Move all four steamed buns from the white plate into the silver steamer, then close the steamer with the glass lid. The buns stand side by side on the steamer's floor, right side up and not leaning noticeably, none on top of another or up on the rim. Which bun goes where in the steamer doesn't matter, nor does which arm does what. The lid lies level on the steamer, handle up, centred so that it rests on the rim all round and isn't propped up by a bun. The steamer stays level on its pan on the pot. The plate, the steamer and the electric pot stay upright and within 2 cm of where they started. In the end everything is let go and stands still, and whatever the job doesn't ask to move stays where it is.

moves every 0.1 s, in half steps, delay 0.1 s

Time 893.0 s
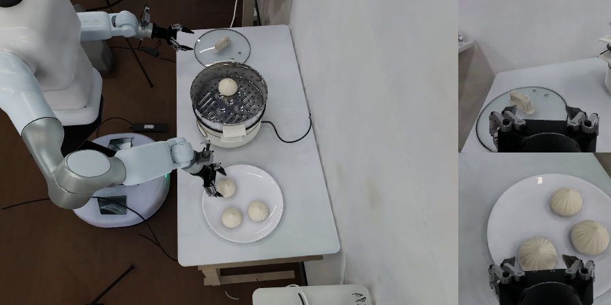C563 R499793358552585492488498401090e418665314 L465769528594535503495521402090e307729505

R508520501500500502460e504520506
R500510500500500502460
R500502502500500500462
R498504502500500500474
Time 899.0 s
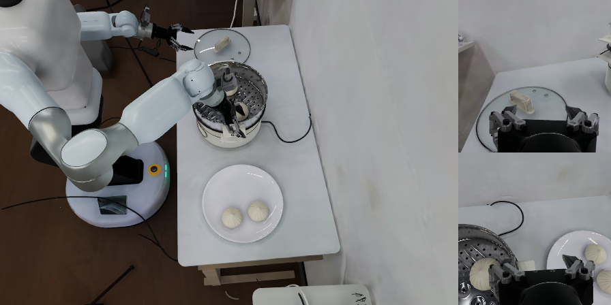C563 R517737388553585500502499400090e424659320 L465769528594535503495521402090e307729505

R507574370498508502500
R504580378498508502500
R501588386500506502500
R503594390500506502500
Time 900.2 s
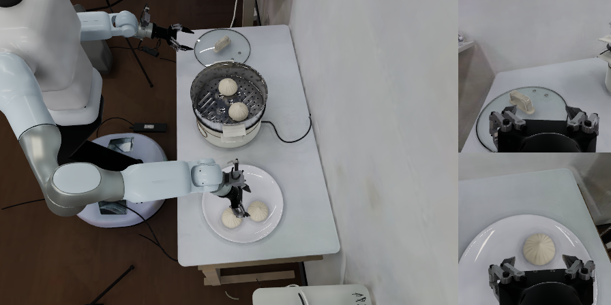C563 R522780335552585496494499400090e412670310 L465769528594535503495521402090e307729505

hold
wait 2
R516526499
R532550498
R530562500
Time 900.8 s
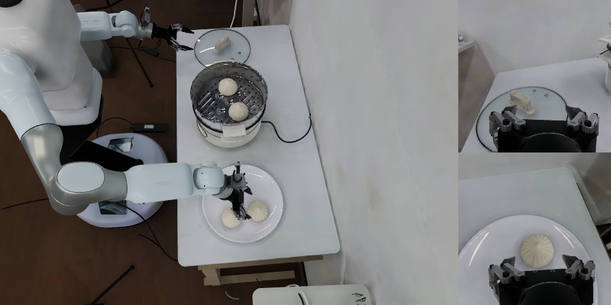C563 R524783334553585496494499400090e414672312 L465769528594535503495521402090e307729505

R530560502
R524548500
R518538501
R508520501500500500460
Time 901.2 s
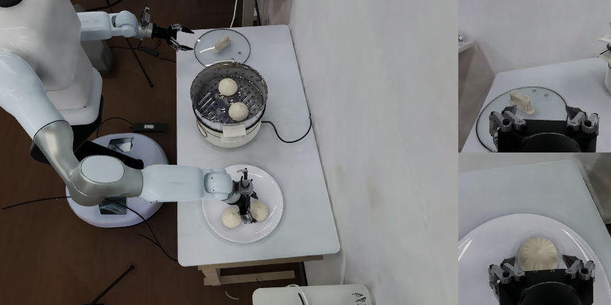C563 R530794334552585496494499400090e421677319 L465769528594535503495521402090e307729505

R502508502500500500460
R500502498500502500462
R500502498500502500471
R500472500500500500471
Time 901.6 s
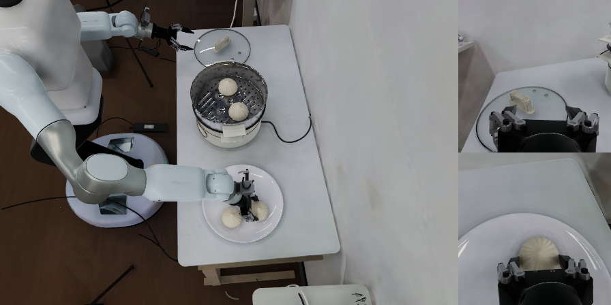C563 R530795334552585496494499400071e422678320 L465769528594535503495521402090e307729505

R498442500500500500471
R504424496
R506424494
R504454496
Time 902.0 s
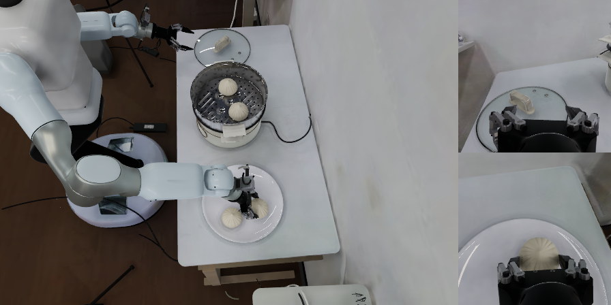C563 R530784334552585496494498400071e420674317 L465769528594535503495521402090e307729505

R504480498
R500496498
R500496498e504490500
R500496498
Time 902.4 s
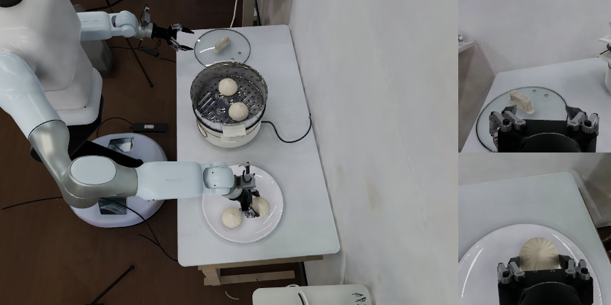C563 R530782334552585496494499400071e419672316 L465769528594535503495521402090e307729505

R502496500
hold
hold
hold
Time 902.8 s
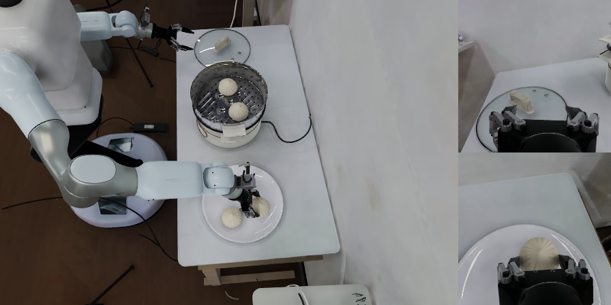C563 R530781334552585496494499400071e419671316 L465769528594535503495521402090e307729505

R499478522
R499456542500498500490
R500434564502492500490
R499422570502490500490
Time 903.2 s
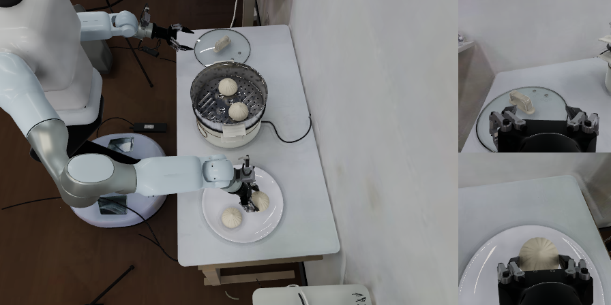C563 R530776340552585496495499400071e419669315 L465769528594535503495521402090e307729505

R499410580500488498490
R500402588500486498490
R500404598502486498490
R499406600500486498490
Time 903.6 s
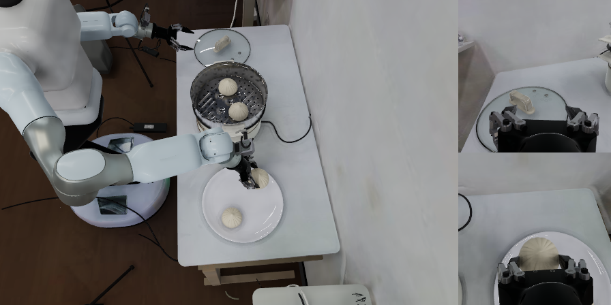C563 R529757358552585501505499400071e419662315 L465769528594535503495521402090e307729505

R497416614500484498490e527456522
R498422620502484498490e534454530
R498434624500484498490
R496444628498486498490
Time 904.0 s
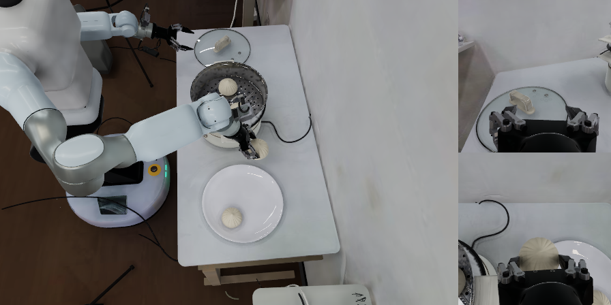C563 R527742380552585507514500401071e425655320 L465769528594535503495521402090e307729505

R493458636498484500490
R495466642500482500490
R493482642500484500490
R493490640500486498490e551478578
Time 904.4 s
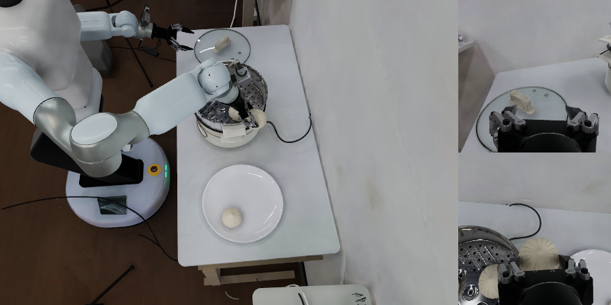C563 R526736403551585512523499403071e433652330 L465769528594535503495521402090e307729505

R493504640500484500490e551482585
R493514638498484500490
R492536628498490500490
R488556617
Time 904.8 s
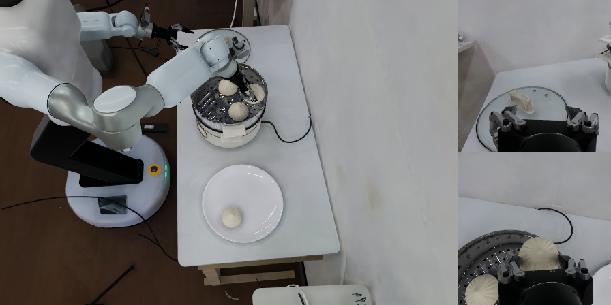C563 R525738433551585517532499405071e443652347 L465769528594535503495521402090e307729505

R489574583
R490586553
R495582522
R494572506
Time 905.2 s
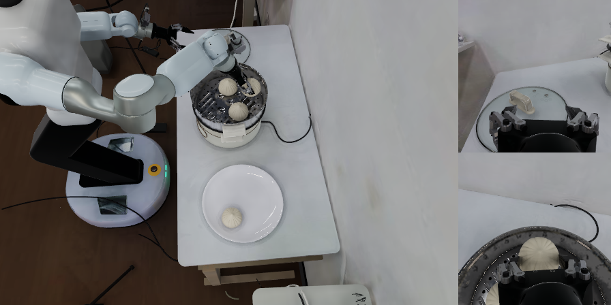C563 R524750445550585517533499406071e447657358 L465769528594535503495521402090e307729505

R498550500
R498540498e503506512
R500520500500500500521e503494510
R500508498498500500521
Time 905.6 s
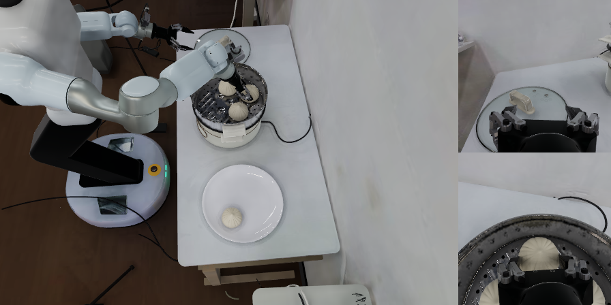C563 R523760445550585517533499406073e448661360 L465769528594535503495521402090e307729505

R502500500500500500517
R500500500500500500505
hold
hold
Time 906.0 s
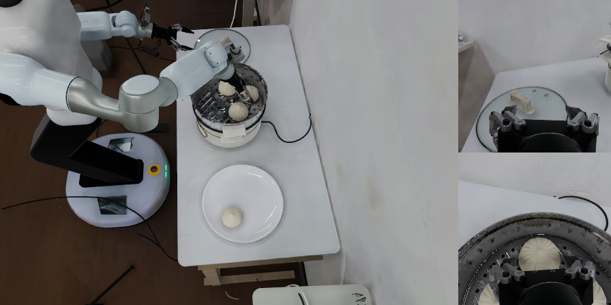C563 R524760445550585517533499406090e448660360 L465769528594535503495521402090e307729505

hold
R502468498
R502436498
R497406478
R491398453
R486416409
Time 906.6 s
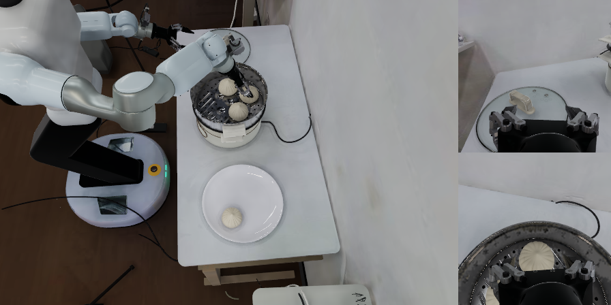C563 R522747443549585517534499406090e446654355 L465769528594535503495521402090e307729505

R480438380500504498500
R475466358500512500500
R473482356500514500500
R469498356500516500500
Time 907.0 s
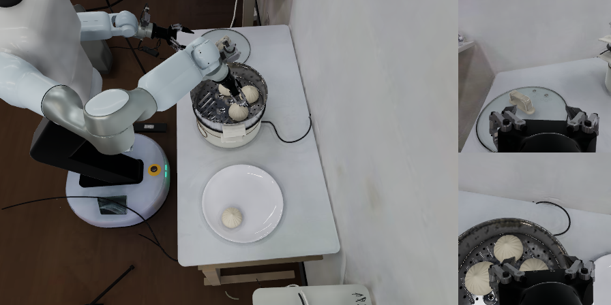C563 R518736420550585515530499405090e437648336 L465769528594535503495521402090e307729505

R469506356500516500500
R469516358500514500500
R467524358500514500500
R467538362500516502500
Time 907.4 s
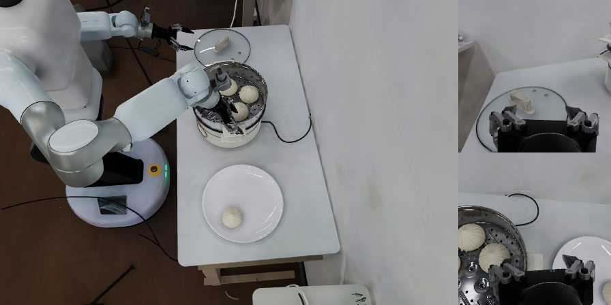C563 R511739389552585509519498402090e420649317 L465769528594535503495521402090e307729505

R467546366502516502500
R464560371502516502500
R462572371500516502500
R464582379500514502500
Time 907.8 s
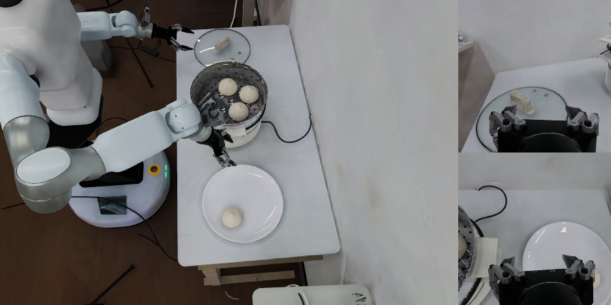C563 R506749364553585504509499400090e406653306 L465769528594535503495521402090e307729505

R466588383500516502500
R467594386500516502500
R467598392500514504500
R470590404500514504500
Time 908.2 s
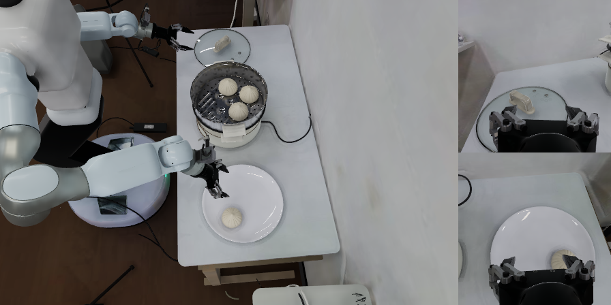C563 R501766343553584499500499400090e397658302 L465769528594535503495521402090e307729505

R473578416498512502500
R478560436498506502500
R479550449
R490526471
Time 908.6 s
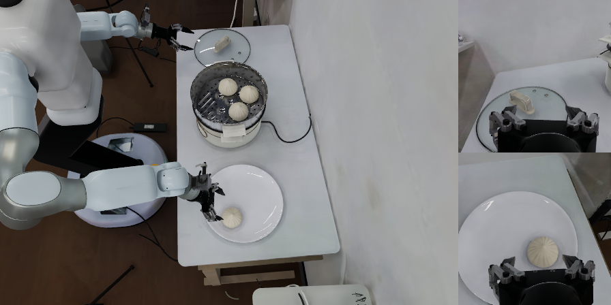C563 R498777331553585496495499400090e395660301 L465769528594535503495521402090e307729505

R493512488
R498504498
Re494510498
hold
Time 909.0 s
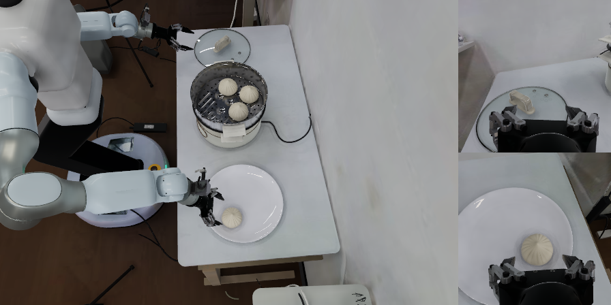C563 R497779329553585496495499400090e395660301 L465769528594535503495521402090e307729505

R496504496
R496502496
hold
hold
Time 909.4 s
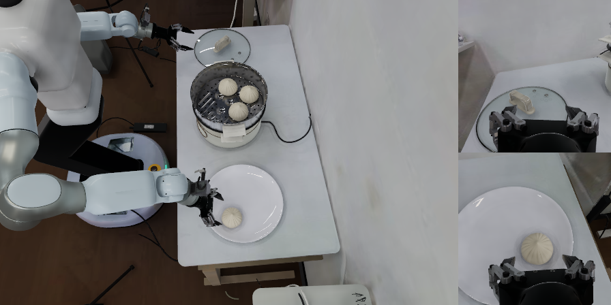C563 R497780328553585496494499400090e394661300 L465769528594535503495521402090e307729505

hold
hold
R514526501
R530552500
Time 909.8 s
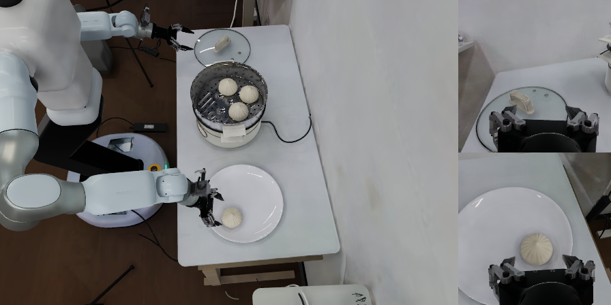C563 R498781327553585496494499400090e396662301 L465769528594535503495521402090e307729505

R532562504
R530560506
R524548506
R518538505
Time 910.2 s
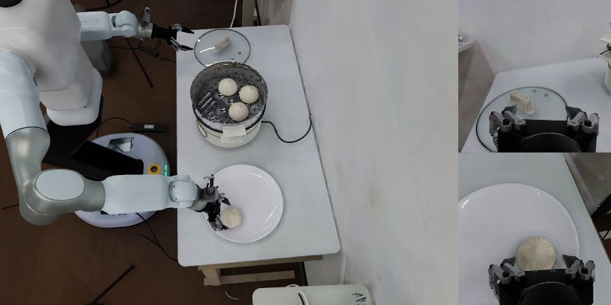C563 R504792327553585496494498400090e404666305 L465769528594535503495521402090e307729505

R510522507502500502460
R504510506502500500460
R502502504500500500462e498510500
R502502504500500500474
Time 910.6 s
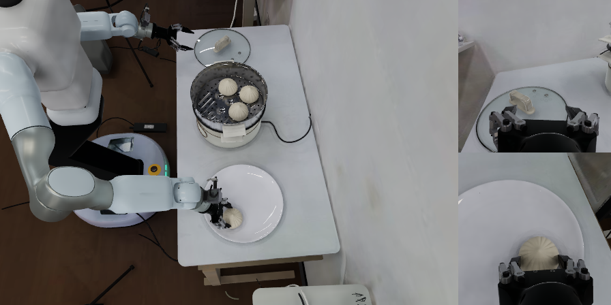C563 R505795328552585496494499400067e407667307 L465769528594535503495521402090e307729505

R500472502500500500474
R498444500500500500474
R506426500
R510426501
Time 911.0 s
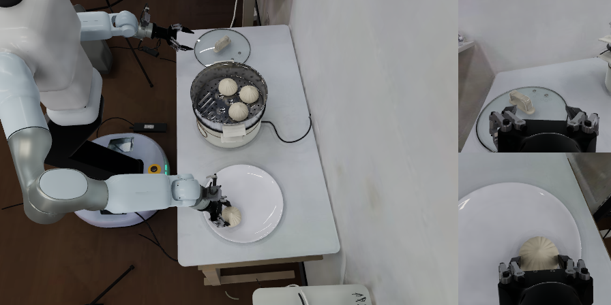C563 R504789328551586496494498400067e404666305 L465769528594535503495521402090e307729505

R510452501
R508478501
R502494500
R502496502
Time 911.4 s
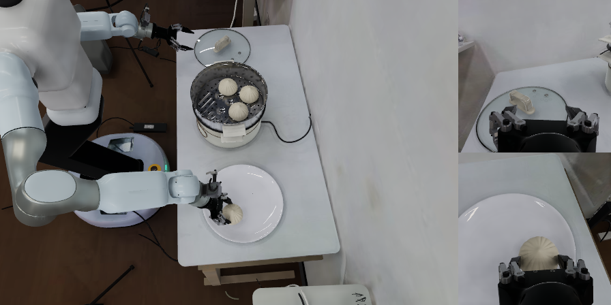C563 R505782328552585496494499400067e401663303 L465769528594535503495521402090e307729505

R504496502
R504496502
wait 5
R497482522
R493462544500498500490
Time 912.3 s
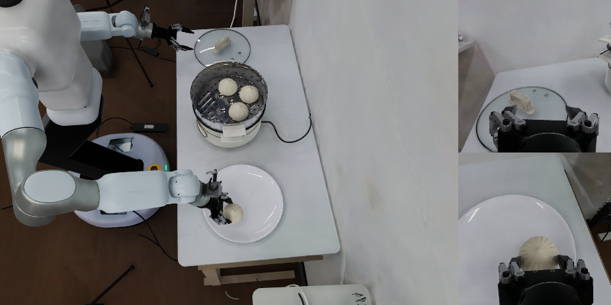C563 R504781328552585495494498400067e400663303 L465769528594535503495521402090e307729505

R497440570502492498490
R497430576502490498490
R496420588502488498490
R496412596502486498490
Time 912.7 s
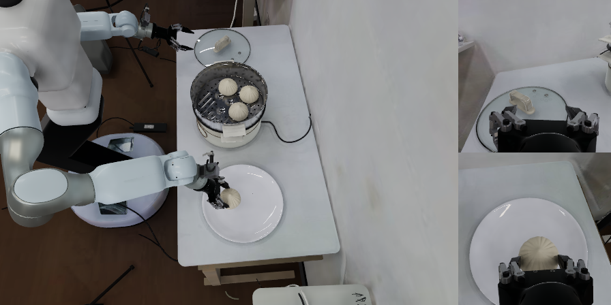C563 R502768343551586498500498400067e399661302 L465769528594535503495521402090e307729505

R495410602502486498490
R495410602502486496490
R495414612502484496490
R493420614502484498490
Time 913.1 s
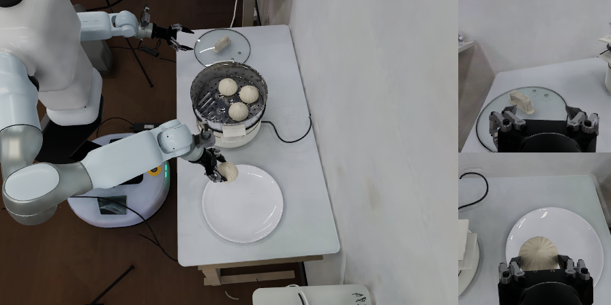C563 R500754360552586503508498400067e401658303 L465769528594535503495521402090e307729505

R492428622500484498490
R492434624500484498490
R489444632502484498490
R491452632502484498490
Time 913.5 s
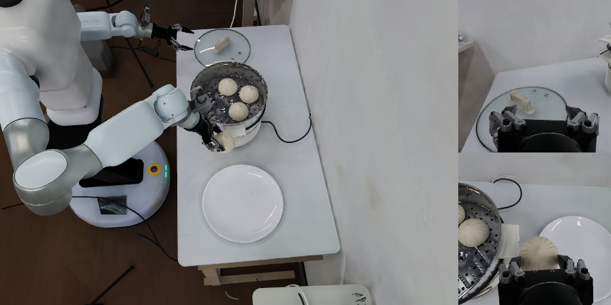C563 R497739386551586509518499402067e411654309 L465769528594535503495521402090e307729505

R487468637500482498490e573496555
R487480639500484498490e578500563
R479504643502484500490
R479514639500482500490
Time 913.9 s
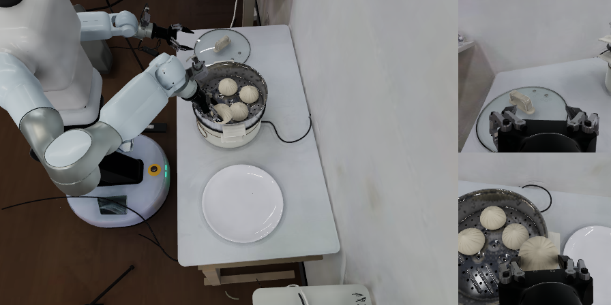C563 R495735412551585514528499404067e425654321 L465769528594535503495521402090e307729505

R482540621500488502490
R485558609
R487576571
R489584545e525558542
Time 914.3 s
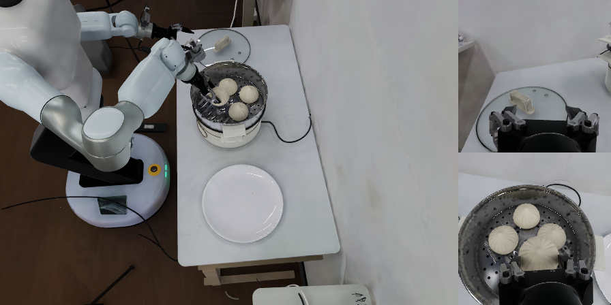C563 R492745432551585517533499406067e436658333 L465769528594535503495521402090e307729505

R493578518e511556521
R493568508
R498548504
R498536502
